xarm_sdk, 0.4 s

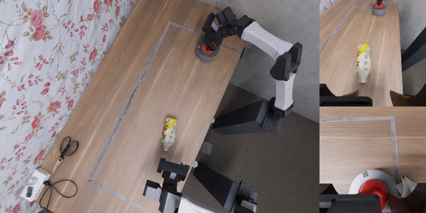R 484 -452 75, 51 2 -86, 0 -100 -2, 64. L 418 215 135, 13 -75 -64, -98 -18 2, 74. Camera 519 143 987, 8 -16 -98, -91 -43 0
right.set_servo_cartesian([484.5, -452.2, 74.7, -178.5, -30.4, -1.0])
right.set_gripper_position(731)
left.set_servo_cartesian([418.1, 215.4, 134.9, 178.4, -49.9, -78.4])
left.set_gripper_position(850)

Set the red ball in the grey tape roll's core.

right.set_servo_cartesian([486.0, -451.4, 73.4, -179.8, -31.4, 0.1])
right.set_gripper_position(688)
left.set_servo_cartesian([418.0, 215.4, 135.0, 178.4, -49.9, -78.4])
